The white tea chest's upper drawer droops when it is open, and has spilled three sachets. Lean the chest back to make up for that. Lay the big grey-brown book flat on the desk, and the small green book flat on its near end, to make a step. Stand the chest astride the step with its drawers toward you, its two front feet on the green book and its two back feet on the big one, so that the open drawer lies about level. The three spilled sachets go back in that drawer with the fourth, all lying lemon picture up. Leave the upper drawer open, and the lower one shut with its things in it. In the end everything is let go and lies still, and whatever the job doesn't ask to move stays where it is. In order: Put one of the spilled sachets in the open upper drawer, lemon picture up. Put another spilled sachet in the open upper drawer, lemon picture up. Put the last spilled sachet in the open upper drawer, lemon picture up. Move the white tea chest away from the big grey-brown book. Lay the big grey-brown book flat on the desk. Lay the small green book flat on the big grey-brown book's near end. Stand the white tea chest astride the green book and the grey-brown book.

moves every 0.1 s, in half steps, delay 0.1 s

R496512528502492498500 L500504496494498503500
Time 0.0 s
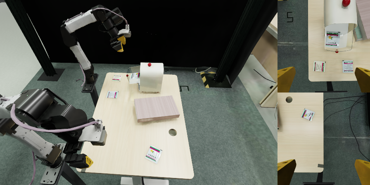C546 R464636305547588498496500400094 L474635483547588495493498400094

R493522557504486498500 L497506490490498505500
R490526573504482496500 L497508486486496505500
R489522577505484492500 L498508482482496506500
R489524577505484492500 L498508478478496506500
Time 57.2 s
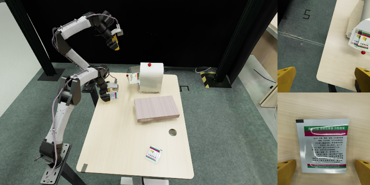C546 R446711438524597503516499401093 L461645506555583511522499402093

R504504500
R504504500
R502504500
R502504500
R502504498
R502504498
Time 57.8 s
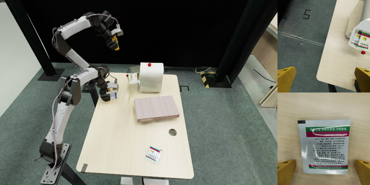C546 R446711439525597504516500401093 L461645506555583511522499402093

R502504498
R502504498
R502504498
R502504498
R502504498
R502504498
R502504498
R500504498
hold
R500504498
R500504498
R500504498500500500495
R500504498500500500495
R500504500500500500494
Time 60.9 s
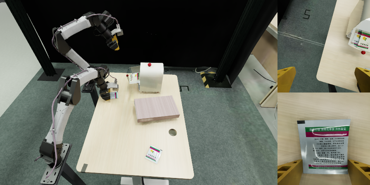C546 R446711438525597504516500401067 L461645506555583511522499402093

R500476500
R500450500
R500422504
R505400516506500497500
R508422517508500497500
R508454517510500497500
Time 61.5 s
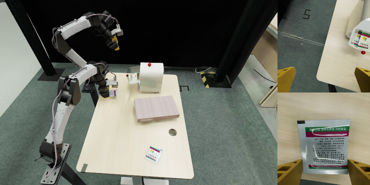C546 R446700438525597503516499401067 L461645506555583511522499402093

R503482508
R500488504
R500488502
R500488502
R502486504
R502488504
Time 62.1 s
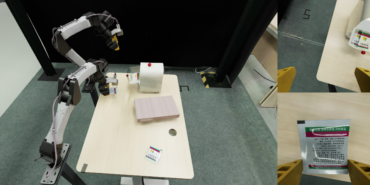C546 R446699439525597504516500401067 L461645506555583511522499402093

R502490504
R500494502
R500496502
hold
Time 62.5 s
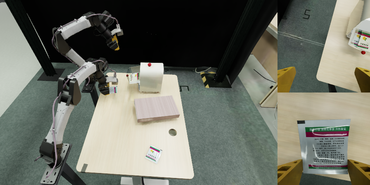C546 R446698439525597505516501401067 L461645506555583511522499402093

hold
R505490486497496486500 L501504470493504507500
R510480471494490472500 L501508440483506513500
R514468453489484463500 L503506419477508518500
R516440452492480455500 L511498417475506516500
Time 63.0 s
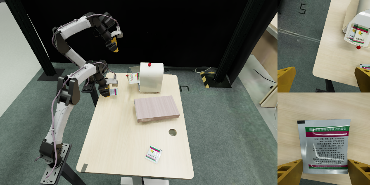C546 R447702435531595500519494402067 L459647498548588502518492402093

R515430467497484460500 L513492441483502510500
R517432464494484458500 L513494439483502512500
R519442460494482454500 L510494429479504514500
R515454461493486460500 L511494441483504512500
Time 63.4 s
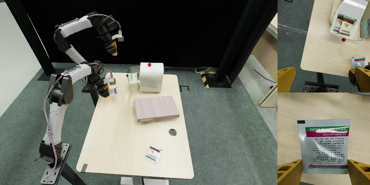C546 R449696430547588503526489404067 L459648486539592491516483403093

R514446457490484459500 L512496435481502512500
R516442456492484455500 L511496421475504514500
R513446461493486460500 L510494431479504512500
R515442459490486459500 L510496427475504512500
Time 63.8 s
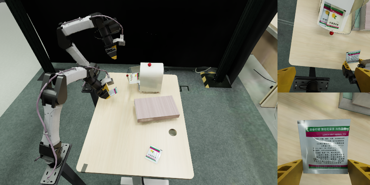C546 R451692425561579504532480407067 L459650476530594481516476404093

R516444456490484457500 L509494417473504514500
R512450457491486463500 L510494427477504512500
R512446453488486459500 L509494423475504514500
R512444453488484455500 L507494413473506514500
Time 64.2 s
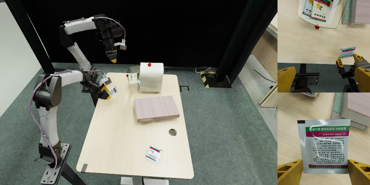C546 R453688421573568507535472410067 L460651466522593472516468407093

R508450455487488463500 L505494423475506512500
R508448449485488461500 L505494419473506514500
R510448449488486457500 L507494413471506517500
R506454451487488463500 L507494423475506514500
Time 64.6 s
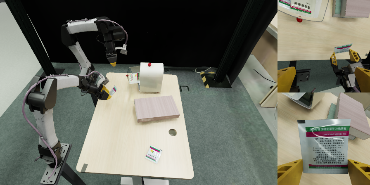C546 R456683416584553513536465413067 L459652454512591461516459410093

R505454445481488462500 L507494417473506516500
R507454445480486458500 L508492409469508515500
R504462448479490464500 L509492419473506512500
R503464442473490464500 L507492415471506515500
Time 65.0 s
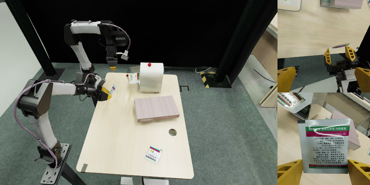C546 R457677412591537519535456417067 L459654443502587451518451415093

R507464441476488460500 L504492407469508519500
R505470445477492468500 L503492419473508516500
R505476443469492469500 L503492419473508516500
R507476445473492468500 L503488421473506514500
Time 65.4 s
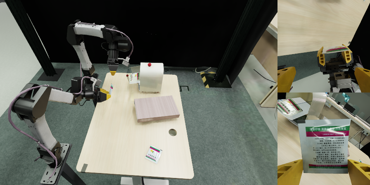C546 R458672408595521525532448421067 L460655433493581442521444420093

R507476445475492470500 L501488420473508514500
R504488457474494480500 L501488440479506512500
R503490468479494484500 L501488446481506510500
R502484472487494485500 L504488449483506508500
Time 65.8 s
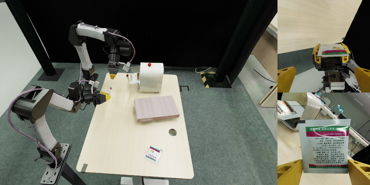C546 R459669403596510526526439426067 L459655425487575435523439424093

R502486472489494485500 L502488450485506507500
R500492474489494487500 L502488456485506507500
R500496478489494489500 L503488460486506505500
R500502480489492491500 L503488460486506503500
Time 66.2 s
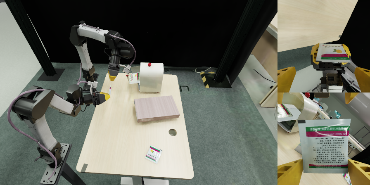C546 R460666400596503528523435427067 L459655420483572432525437427093

R500504482489492493500 L503488460486506503500
R500504482491494493500 L503488462486506505500
R499504486494494495500 L501490468488506505500
R499508488494496497500 L502490472490504501500
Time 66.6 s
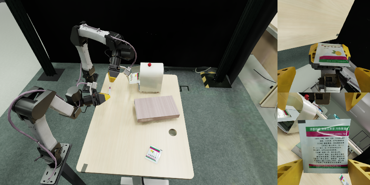C546 R460664399596499530522433429067 L459656417481569430526435429093

R497512488494496499500 L502488476492504499500
R497510488 L500490480492504499500
R497510488 L498490482494506501500
R499508488 L498490482494506499500
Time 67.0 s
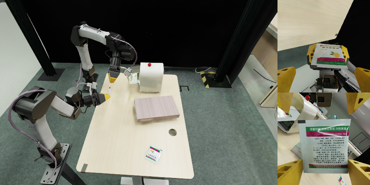C546 R460665399595499531522431431067 L460655416481568429526434429093

R499504490 L501492484494504499500
R499500494 L501496490
L504498496
R500496498 L502498498
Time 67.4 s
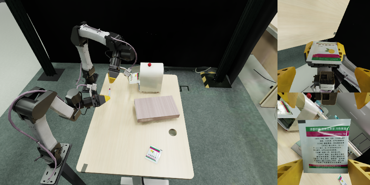C546 R460666398595500531523430432067 L460654414480566428525432431093

R500496498
R500496498
R500496500
R500496500
R500496500
R500496500
R500496500
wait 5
L497510492
L495516484
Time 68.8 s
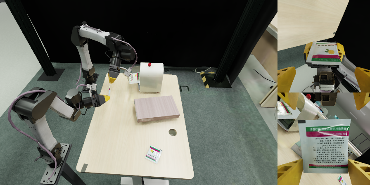C546 R460666397595500532523431432067 L460654414480566427524431431093

L490524483502500500500
L485530489504498506500
L484528495504498506500
L486526497506498505500
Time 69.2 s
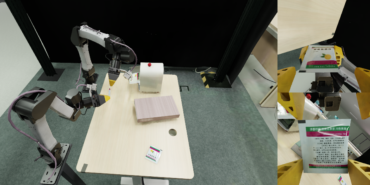C546 R460666397595500532523431432067 L460656410481565427521430432093

L486524497506498503500
L488524497504498504500
L488524501504496504500
L488518505506496503500
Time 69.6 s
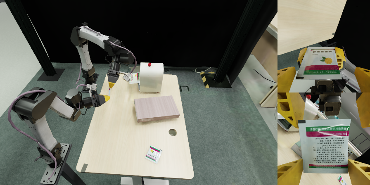C546 R460666397595500532523431432067 L460658407480565427521430432093

L489514507506496503500
L491510509504498502500
L491510511
L491508511
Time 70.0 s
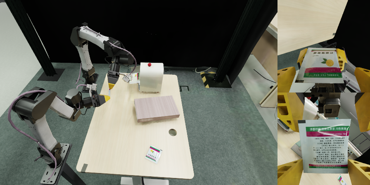C546 R460666397595500532523431432067 L459659407480566427522431431093

L491508511
L495506508
L497502506
L498500504
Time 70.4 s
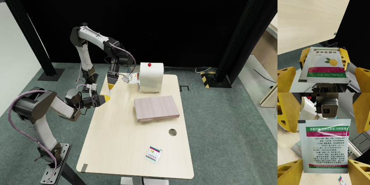C546 R460666397595500532523431432067 L458660408480566428522431431093

hold
L500500502500498500495
L500502500500498502495
L500500500500498502494
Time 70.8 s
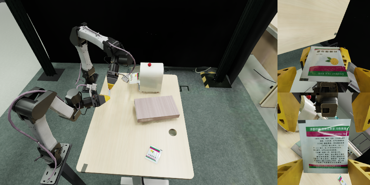C546 R460666397595500532523431432067 L458660408480567428522432430089

L502500500500500500494
L502500500500500500494
L502500500500500500494
L500500500500500500494
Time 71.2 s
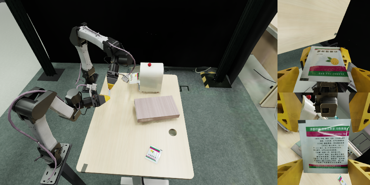C546 R460666397595500532523431432067 L458660408480567428523432430080

L500500498500500500494
L500500498500500500494
L502500500500500500494
L502500500500500500494
